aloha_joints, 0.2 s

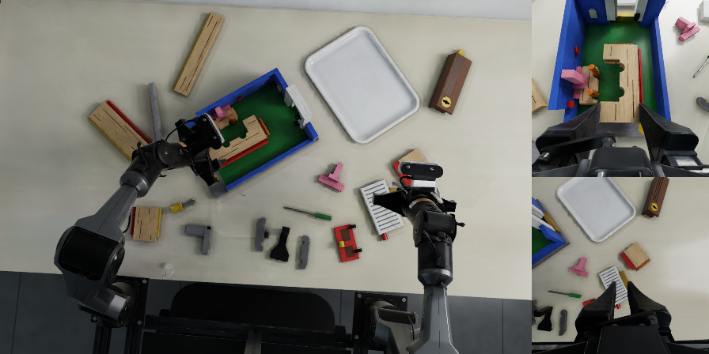R joints -4 74 -46 2 46 -4, 280 -318 155, 40 -1 -92, -2 -100 0, 20. L joints -16 107 -58 -45 31 75, 359 112 65, 27 -44 -86, -84 -55 2, 64. Camera 127 -26 1315, 14 1 -99, 7 -100 0
[-0.287, 1.874, -1.015, -0.781, 0.546, 1.312, 0.64, -0.076, 1.289, -0.811, 0.032, 0.804, -0.074, 0.20]

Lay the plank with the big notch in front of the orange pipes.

[-0.279, 1.907, -0.998, -0.852, 0.499, 1.391, 0.23, -0.076, 1.289, -0.811, 0.032, 0.804, -0.074, 0.20]
